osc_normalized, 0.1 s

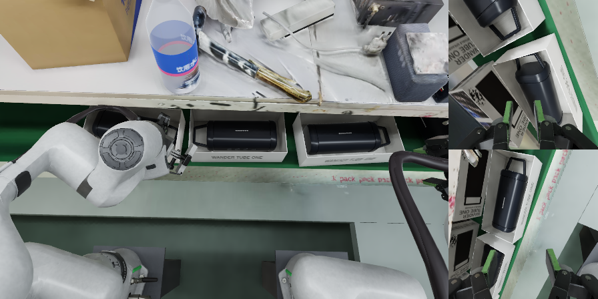R 258 -479 382, 43 0 -90, -85 -34 -40, 68. L 377 163 250, 48 8 -88, -80 46 -39, 33. Camera 62 -34 945, 37 1 -93, 3 -100 0

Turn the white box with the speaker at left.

[0.000, 0.000, 0.000, 0.000, 0.000, 0.000, -0.50, 0.029, -0.035, -0.035, 0.068, -0.020, -0.095, 0.27]
